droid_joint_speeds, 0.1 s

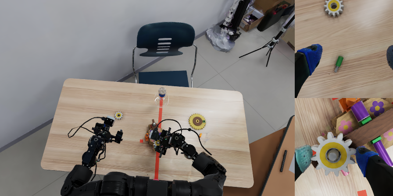R joints 32 24 -61 81 32 25 -51, 269 8 82, 13 44 -89, 96 -28 0, 53. L joints 6 -55 9 98 -52 -5 39, 309 252 151, 62 -19 -76, -28 -96 1, 80. Camera -28 50 1249, 44 3 -90, 9 -100 1

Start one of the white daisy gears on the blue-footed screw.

[-0.29, -0.07, 0.14, 0.27, -0.06, -0.90, -0.25, 0.87, 0.00, 0.00, 0.00, 0.00, 0.00, 0.00, 0.00, 0.14]
